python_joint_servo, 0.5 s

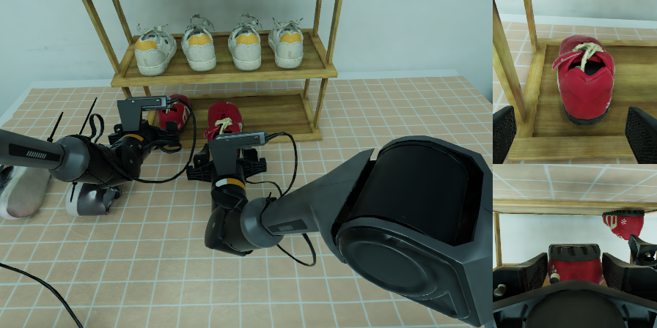R joints 55 127 -68 61 -58 -31, 425 23 93, 97 10 -21, -10 99 -1, 66. L joints -18 115 -58 -29 -33 15, 517 190 76, 92 0 -40, 1 -100 2, 80. Camera 6 -25 496, 68 1 -73, -1 -100 -2
right.servo_j([0.963, 2.210, -1.180, 1.073, -1.015, -0.548])
right.gripper.move(0.066)
left.servo_j([-0.311, 2.015, -1.011, -0.515, -0.570, 0.264])
left.gripper.move(0.080)

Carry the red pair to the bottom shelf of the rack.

right.servo_j([0.873, 2.501, -1.766, 1.212, -0.824, -0.855])
right.gripper.move(0.026)
left.servo_j([0.158, 1.793, -1.289, -0.301, 0.517, 0.306])
left.gripper.move(0.091)
